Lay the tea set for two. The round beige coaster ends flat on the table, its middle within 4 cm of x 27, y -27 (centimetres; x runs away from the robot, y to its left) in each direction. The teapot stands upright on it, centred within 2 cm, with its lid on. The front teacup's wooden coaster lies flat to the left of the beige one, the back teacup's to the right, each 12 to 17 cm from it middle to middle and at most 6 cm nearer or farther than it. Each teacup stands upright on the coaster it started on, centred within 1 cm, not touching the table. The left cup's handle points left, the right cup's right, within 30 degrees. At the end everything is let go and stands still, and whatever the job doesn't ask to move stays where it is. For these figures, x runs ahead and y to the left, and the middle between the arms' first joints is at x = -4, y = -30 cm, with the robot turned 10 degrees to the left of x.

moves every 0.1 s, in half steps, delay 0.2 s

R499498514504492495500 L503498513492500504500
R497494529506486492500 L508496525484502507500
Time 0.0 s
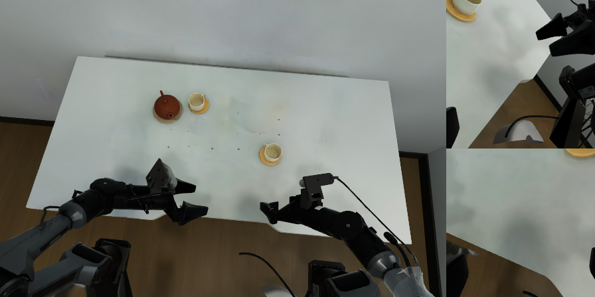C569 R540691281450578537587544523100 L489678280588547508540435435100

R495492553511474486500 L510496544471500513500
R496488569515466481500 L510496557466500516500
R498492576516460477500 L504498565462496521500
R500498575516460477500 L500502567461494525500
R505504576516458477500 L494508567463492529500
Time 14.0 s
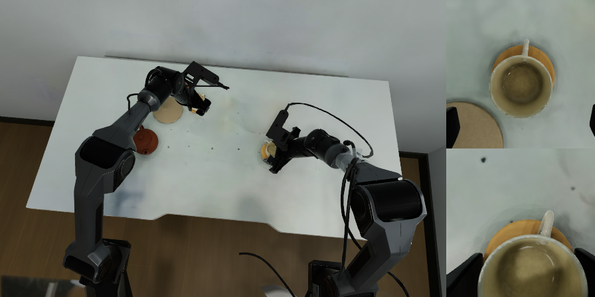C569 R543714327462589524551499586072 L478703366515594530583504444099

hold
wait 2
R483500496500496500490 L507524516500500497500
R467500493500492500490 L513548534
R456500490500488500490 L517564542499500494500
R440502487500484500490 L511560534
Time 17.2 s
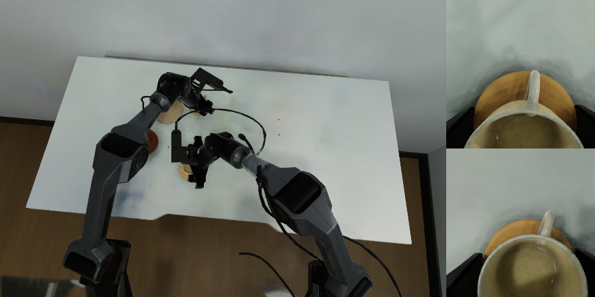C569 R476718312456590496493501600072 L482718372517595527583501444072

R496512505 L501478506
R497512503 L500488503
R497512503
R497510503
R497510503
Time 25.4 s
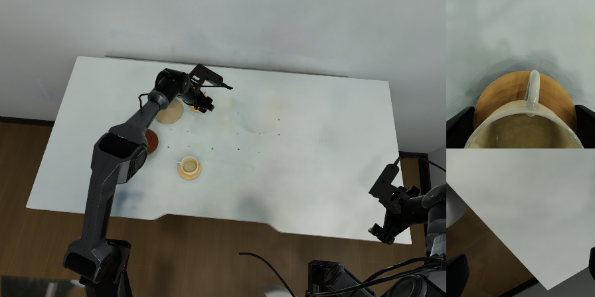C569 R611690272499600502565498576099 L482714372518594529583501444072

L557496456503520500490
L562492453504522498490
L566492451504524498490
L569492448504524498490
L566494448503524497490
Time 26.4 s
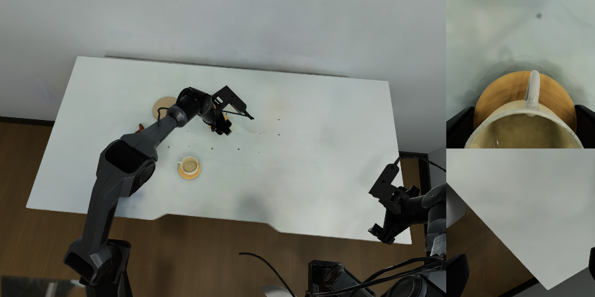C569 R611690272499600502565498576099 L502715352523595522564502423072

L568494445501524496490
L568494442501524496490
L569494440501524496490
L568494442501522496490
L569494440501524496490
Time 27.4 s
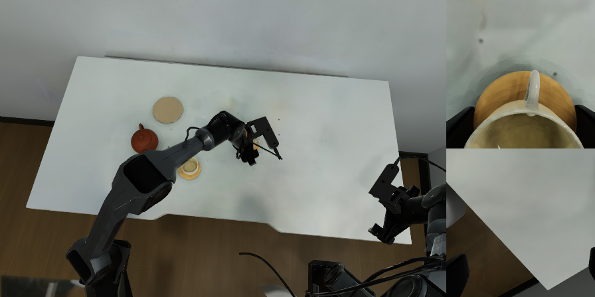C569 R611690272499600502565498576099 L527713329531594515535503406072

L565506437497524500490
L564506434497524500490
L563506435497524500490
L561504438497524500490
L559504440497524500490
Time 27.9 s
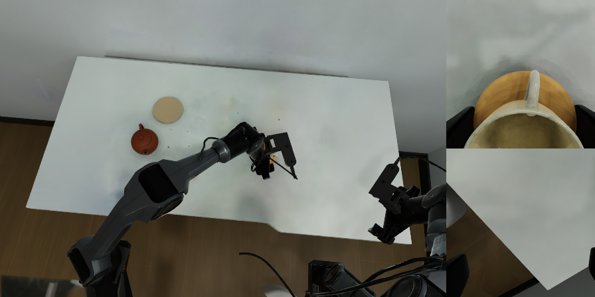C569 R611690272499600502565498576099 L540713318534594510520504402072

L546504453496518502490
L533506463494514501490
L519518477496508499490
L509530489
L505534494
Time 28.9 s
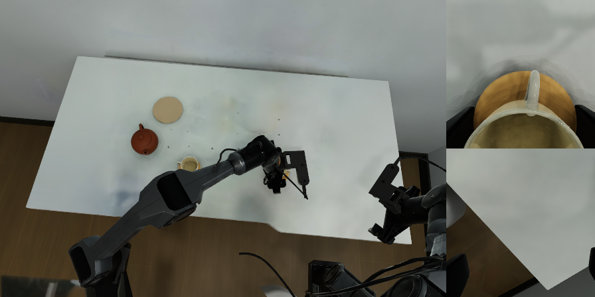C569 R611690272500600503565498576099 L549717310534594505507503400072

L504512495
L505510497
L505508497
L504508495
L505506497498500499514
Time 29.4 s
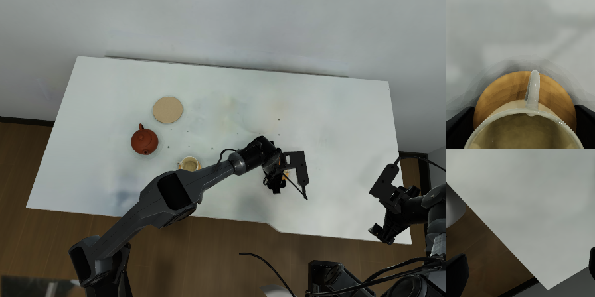C569 R611690272500600503565498576099 L549718310534594505507503400072

L503506497
L501504498499500502524
L498504499499500502516
L487474497499500502508
L474444494
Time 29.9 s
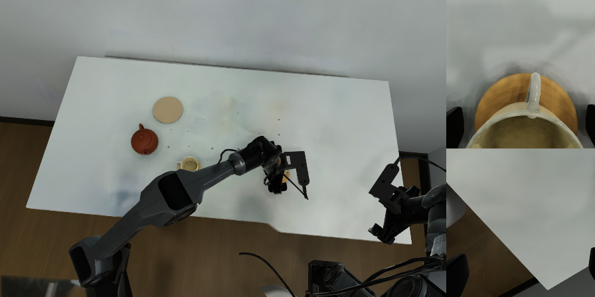C569 R611690272500600503565498576099 L550718310535593505507502400098

L455416505497494503500
L441394519497486503500
L435420542496472505500
L431456560496460507500
L429486568495454509500
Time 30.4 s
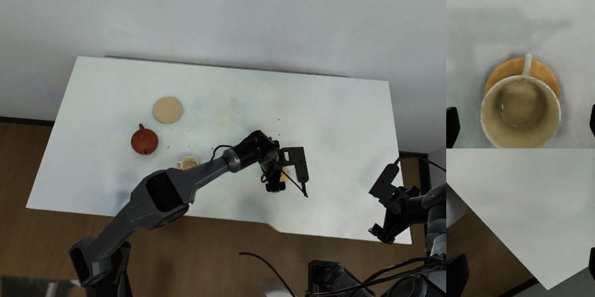C569 R611690272500600503565498576099 L544705310535594505512501401099

L426502571494454511500
L426500569495454509500
L427496567495452509500
L426494566496452507500
L426492566496452507500
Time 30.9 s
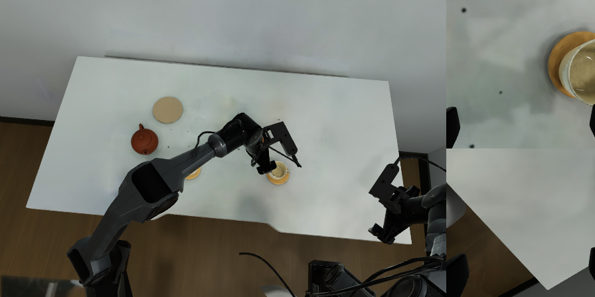C569 R611690272500600503565498576099 L532705324528595511543498410099

L422492563498452506500
L422492560498452506500
L419492558499450507500
L419490558499450507500
L418490557501450506500
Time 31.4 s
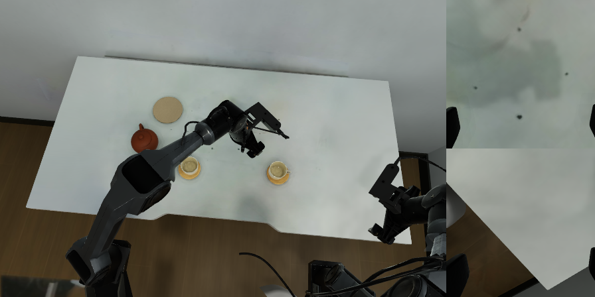C569 R611690272500600503565498576099 L519706335520597516570497429099

L416490555499452504500
L413490553499452504500
L414490551501450506500
L411490546501450506500
L411490543501450506500
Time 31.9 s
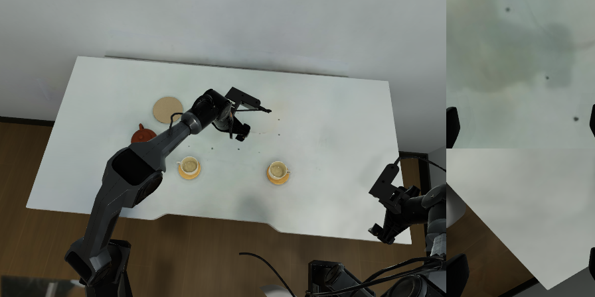C569 R611690272500600503565498576099 L505706346512597520590498456099

L409488542501450506500
L406488542502450504500
L404488538502450504500
L404488535502450504500
L405488534503450505500
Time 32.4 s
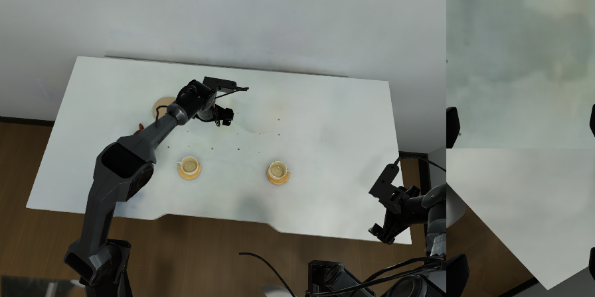C569 R611690272500600503565498576099 L489706354503597522599500488099

L404486532505450504500
L403486530505450504500
L406486526505452504500
L430486520505464504500
L439486515505470504500
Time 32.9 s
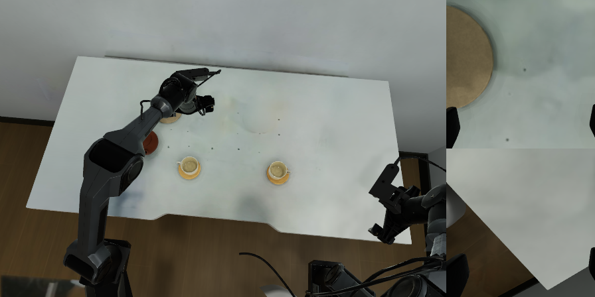C569 R611690272500600503565498576099 L473706360494597523598501522099

L444486511505474504500
L446484510505474504500
L448484509505476504500
L460486508502484504500
L465486505502486504500
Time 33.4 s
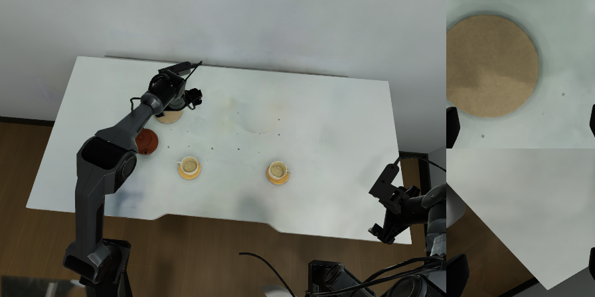C569 R611690272500600503565498576099 L464706362489597523592501539099

L468486505502488504500
L468486505505488504500
L465486505503488505500
L465486505503486505500
L468486507503488503500
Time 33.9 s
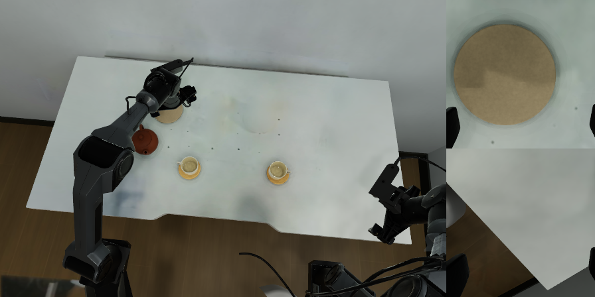C569 R611690272500600503565498576099 L461706363487597522589501546099

L473486504503492503500
L479486504502494504500
L484486500
L487486500
L486486501
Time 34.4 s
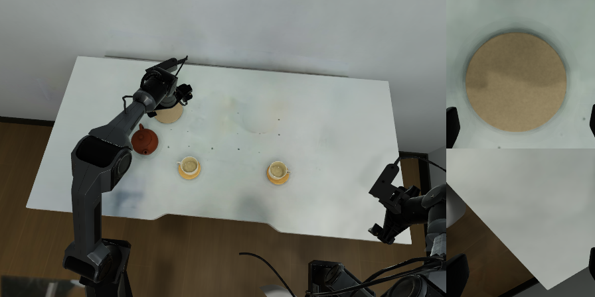C569 R611690272500600503565498576099 L458706364486597522587501550099

L486486501
L489486501
L492488501
L494494501
hold
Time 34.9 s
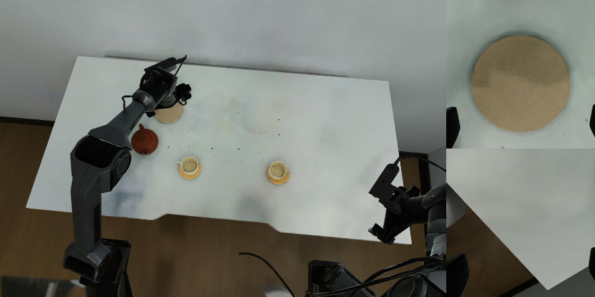C569 R611690272500600503565498576099 L457704364484596523586502551099

hold
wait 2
L490510518
L479520535
L472530547500502500495
L468542549497502500495
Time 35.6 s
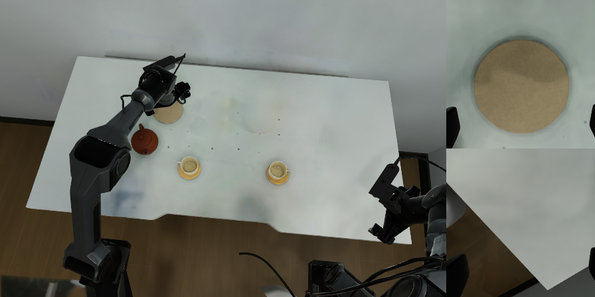C569 R611690272500600503565498576099 L456704367484596524586501551099

L470546546497502500495
L475546547
L489550530
L500558513
L506552502
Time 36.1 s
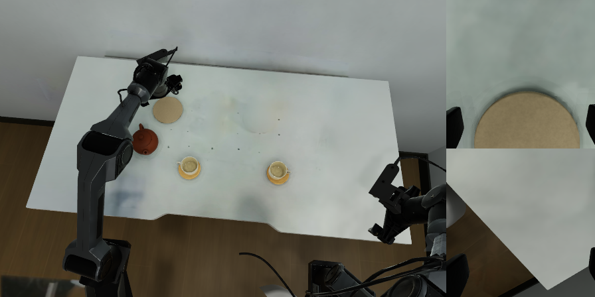C569 R611690272500600503565498576099 L448710377483595525586502552093

L510544503
L510534500
L508528499
L513526490
L518524481
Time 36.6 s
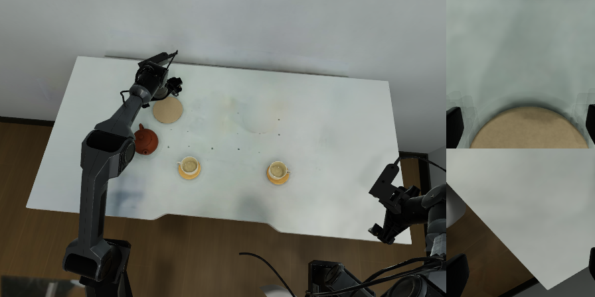C569 R611690272500600503565498576099 L448715377483596524586502551093

L538520472
L561508470
L581502468501504498500
L588504466
L587504463501504498500
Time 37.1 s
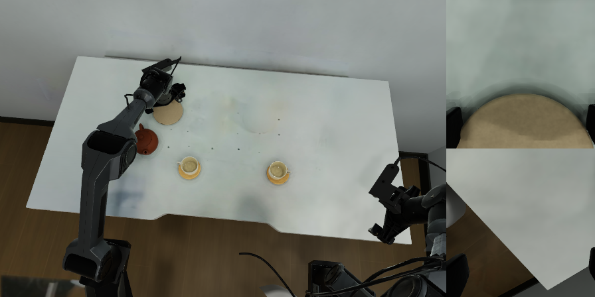C569 R611690272500600503565498576099 L454718372483596522586503552093

L584504460
L579504456500504497500
L579504454
L579504451
L579504451
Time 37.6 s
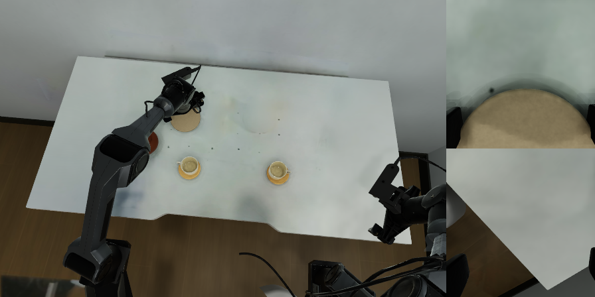C569 R611690272500600503565498576099 L470718363484596522587503550093

L576504448
L573504446501504498500
L571504442
L569504440
L568504439
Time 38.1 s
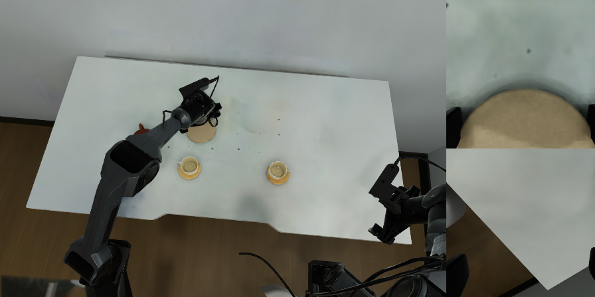C569 R611690272500600503565498576099 L483718353484596522587503549093

L566504435
L563504433500504497500
L561504431
L557506430
L555506429
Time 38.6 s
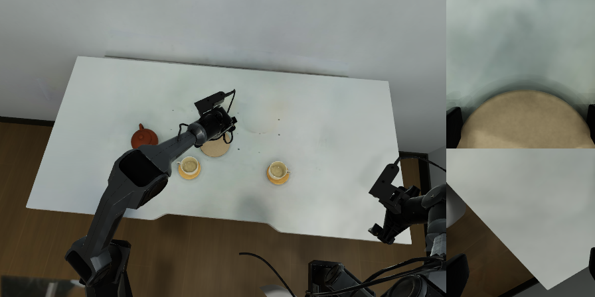C569 R611690272500600503565498576099 L495718340484596523587503548093

L554506425
L552506424501504498500
L546506424
L542506426
L532504441
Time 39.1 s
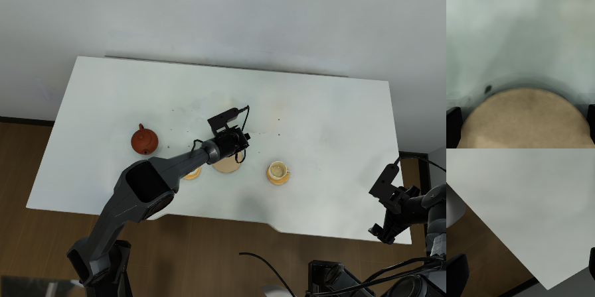C569 R611690272500600503565498576099 L505718326484596523588503547093

L525504456
L515504476
L507504488
L504506493
L502506494
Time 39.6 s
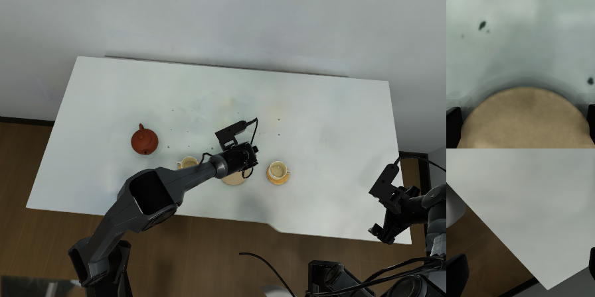C569 R611690272500600503565498576099 L509718318485596524588502547093

L501488498498502499507
L499472502498502499507
L497448503
L498428506
L487422510
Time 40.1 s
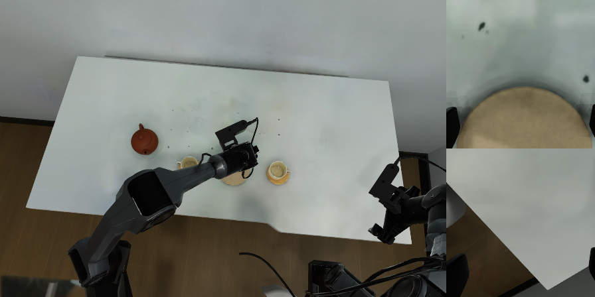C569 R611690272500600503565498576099 L510715319486596525589501546099

L477422512494498501500
L457440521490498502500
L440458529489498504500
L429476533487500503500
L427486533486500501500
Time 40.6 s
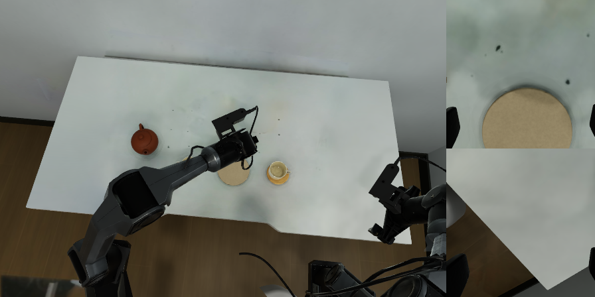C569 R611690272500600503565498576099 L505701322485596523589502546099

L423494528486500501500
L421496524486500501500
L421496521487500500500
L424494520486500499500
L424494518487502497500
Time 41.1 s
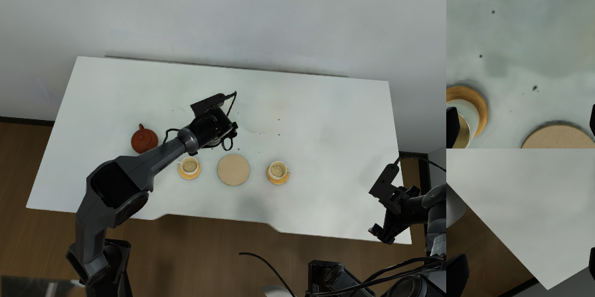C569 R611690272500600503565498576099 L491699329484597517588506546099

L424494518487502497500
L423494512488502496500
L421492511488500496500
L422492506488500493500
L424492505488500493500
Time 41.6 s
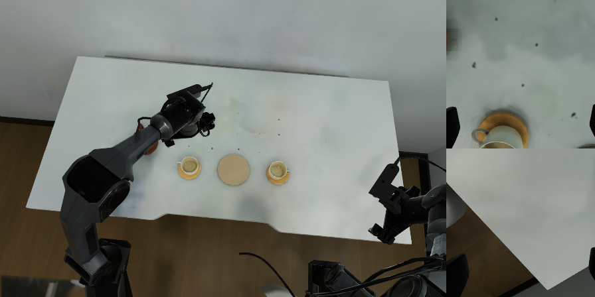C569 R611690272500600503565498576099 L475697333485598510589508546099

L423494502489502491500
L423494499491502492500
L423492496492502491500
L429492496492502491500
L451494496495502491500
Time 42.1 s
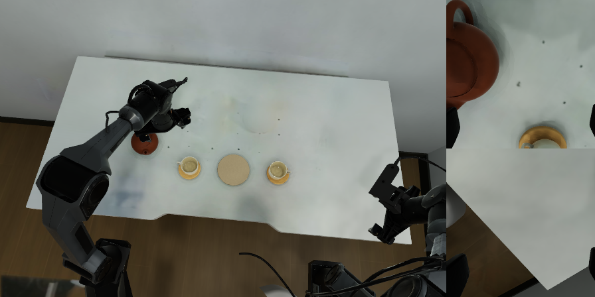C569 R611690272500600503565498576099 L456695334489599503589508545099

L460496496496502492500
L467496493496500492500
L468496495496500492500
L473496496498500493500
L480498496498500493500
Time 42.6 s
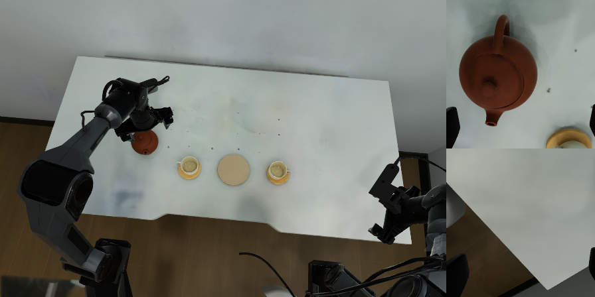C569 R611690272500600503565498576099 L446694333493600501589506545099

L484498497498500493500
L488498498499500494500
L487498497
L485498496499500494500
L487498497499500494500
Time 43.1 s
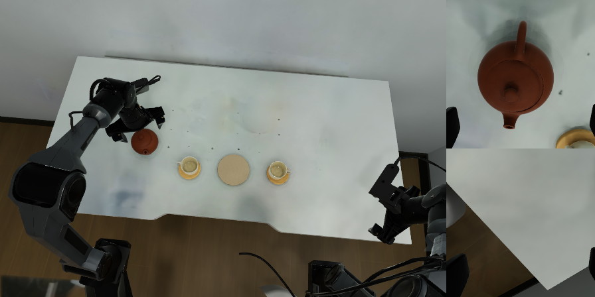C569 R611690272500600503565498576099 L442693333495600500589505545099

L490498500499500494500
L496500502
hold
hold
L504500501
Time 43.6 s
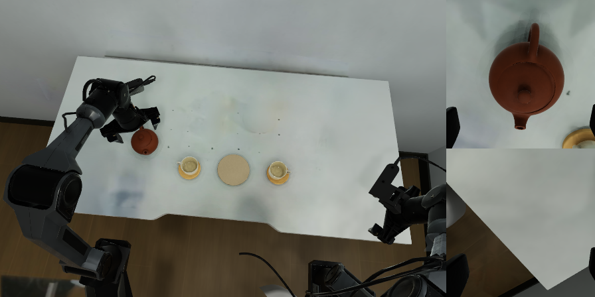C569 R611690272500600503565498576099 L439693332496600499589504545099

L504500501
hold
hold
hold
hold
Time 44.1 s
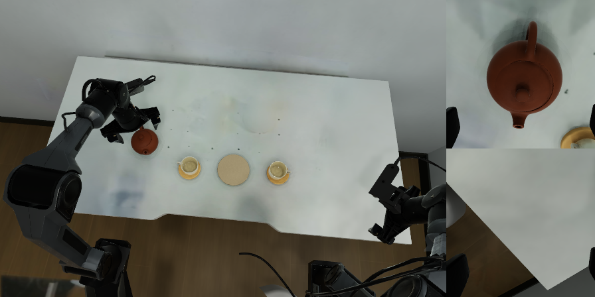C569 R611690272500600503565498576099 L440693332497600499589503545099

hold
L500530500
L502560501
L502576501
L500584500
L501580498
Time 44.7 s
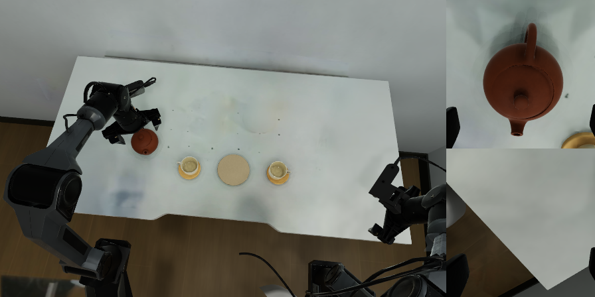C569 R611690272500600503565498576099 L440698333498600501589502545099

L500566500
L500552500
L500544500
L501534498
L500526497
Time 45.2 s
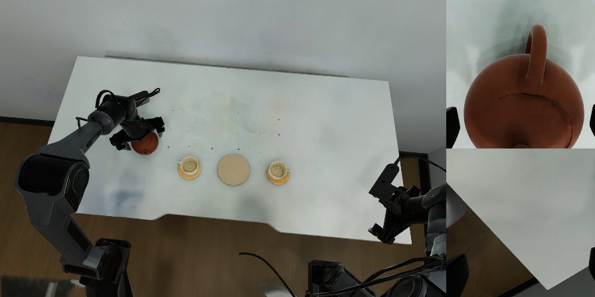C569 R611690272500600503565498576099 L440710333498600501589502545099

L499518494497500500494
L499514494497500500494
L499514494497500500491
L499512494497500500494
L499512494496500502492
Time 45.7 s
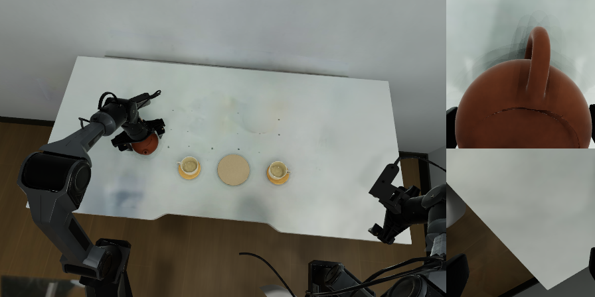C569 R611690272500600503565498576099 L440712333498600501589501545091

L500510497497500500494
L500508497497500500491
L500508497497502500491
L500486497497500500491
L500464497
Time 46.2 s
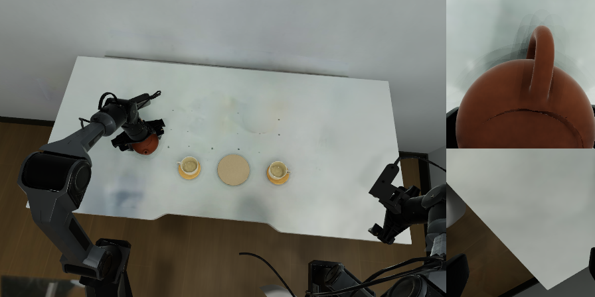C569 R611690272500600503565498576099 L440712333498600501589501545088

L500466497
L502470501
L502472507
L502474510
L501474511
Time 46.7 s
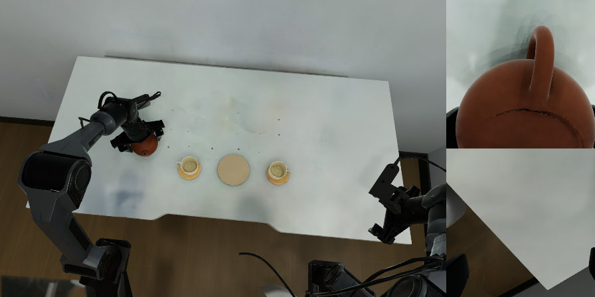C569 R611690272500600503565498576099 L440712331497600497589504545088

L502474510
L502476510
L502484507
L500492503
hold
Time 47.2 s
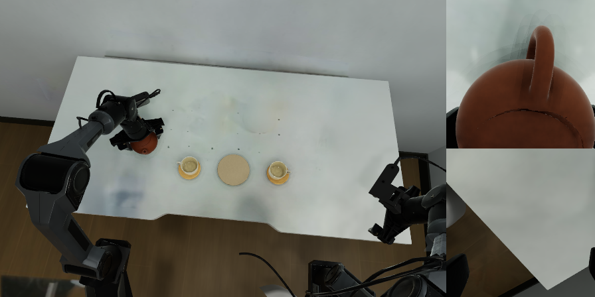C569 R611690272500600503565498576099 L440709332498600499589502545088

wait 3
L510500503
L519500505
L544498513
L564502516
L579506518
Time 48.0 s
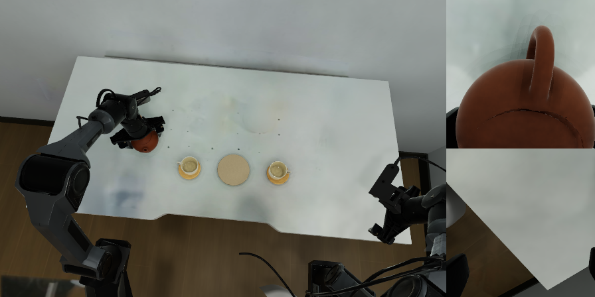C569 R611690272500600503565498576099 L442707334498600501589501545088

L585508516
L585508513
L585508510
L583508506
L583510503
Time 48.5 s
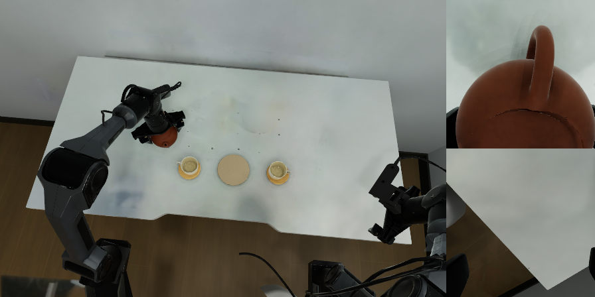C569 R611690272500600503565498576099 L460706338499600501590501545088

L583510496497500500490
L583508493
L582508485
L582508479
L579508469
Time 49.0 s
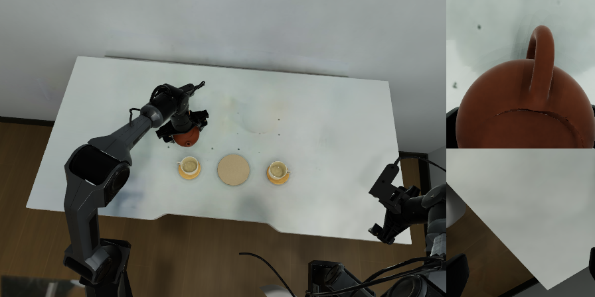C569 R611690272500600503565498576099 L476706338500600501590500544088

L577510462
L574508457
L571508455
L566508451
L563510448
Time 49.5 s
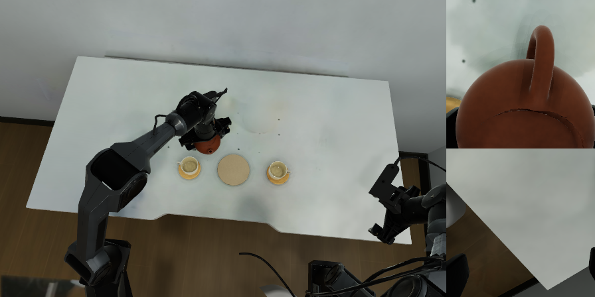C569 R611690272500600503565498576099 L494706329500600500590500544088

L561510444
L560510443
L555508442
L551508441
L538510454500500503490
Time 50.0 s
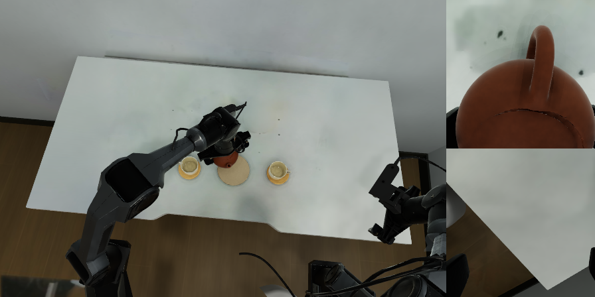C569 R611690272500600503565498576099 L508706318500600499590500544088

L527510467
L511522486
L503536497
L499540502
L496540502
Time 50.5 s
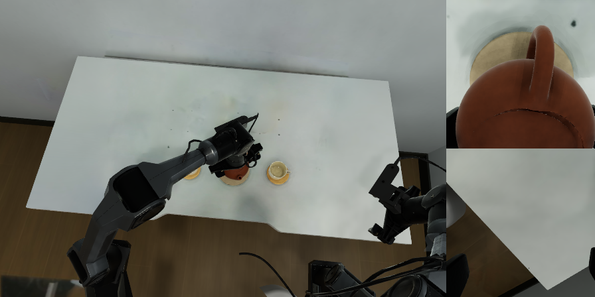C569 R611690272500600503565498576099 L514706311499600499590501544088

L497532503
L497526503
L497522503
L497520503
L496518502
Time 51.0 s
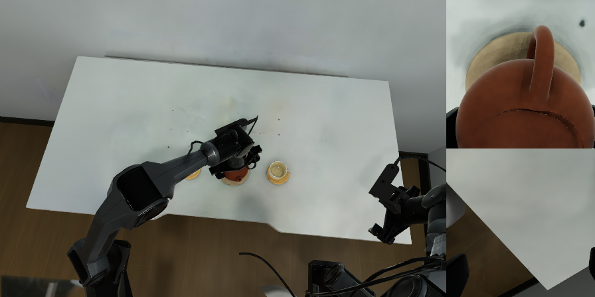C569 R611690272500600503565498576099 L514710311499600499590501545088

L496518502
L496518502
L496518502
L496516502500500503514
L497514500
L497512500499500502509
L496506499
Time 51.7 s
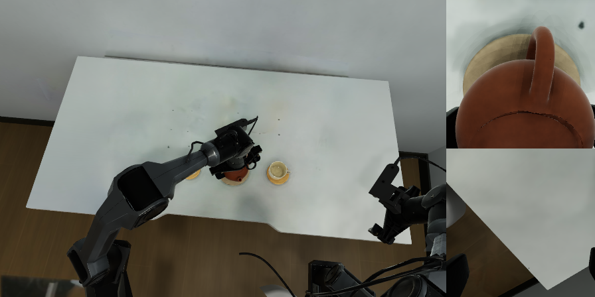C569 R611690272500600503565498576099 L514711311499600500590501545098

L497486497
L498466499
L498440499503500497500
L500416500506500492500
L489406507510500488500
